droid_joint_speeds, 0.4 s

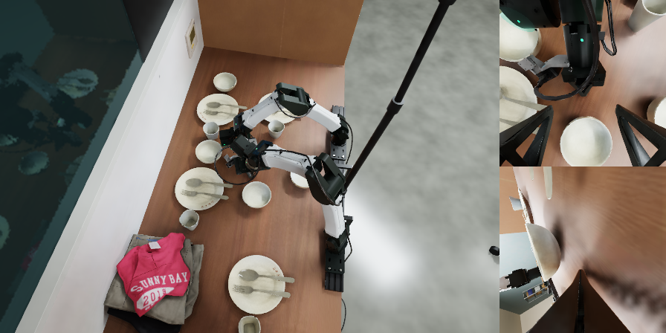R joints 14 139 97 -57 -51 -11, 366 -19 14, -29 73 -62, 23 -58 -78, 0. L joints -29 111 85 -45 16 38, 363 -3 118, 15 -41 -90, -93 -36 1, 89. Camera 255 695 1252, 8 -52 -85, -99 -16 0

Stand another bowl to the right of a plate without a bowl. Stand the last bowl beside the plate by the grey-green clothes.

[-0.07, -0.25, 0.11, -0.42, 0.11, -0.19, 1.00, 0.29, 0.37, 0.71, -0.94, -0.11, 0.19, 0.49]
